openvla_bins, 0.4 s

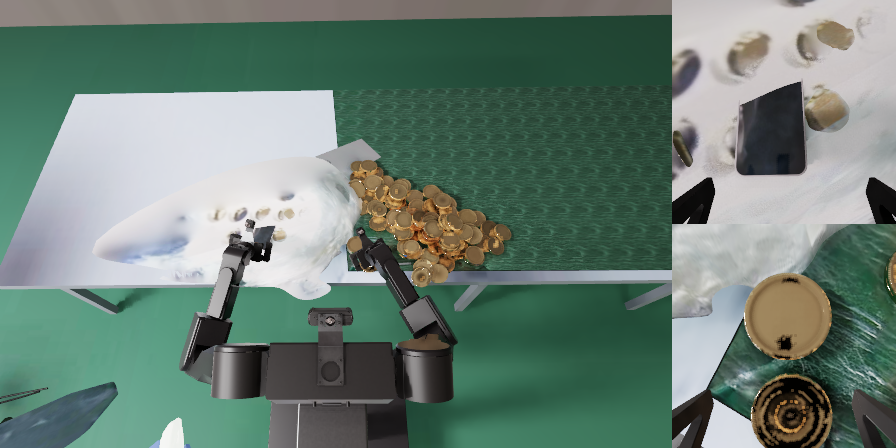R 108 114 1452, -22 7 97, 86 -46 23, 94. L -277 67 1360, 19 -21 96, 96 22 -14, 99. Camera 1392, -2 -47 -88

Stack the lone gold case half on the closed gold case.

135 141 140 130 127 127 244 128 128 128 128 128 128 255
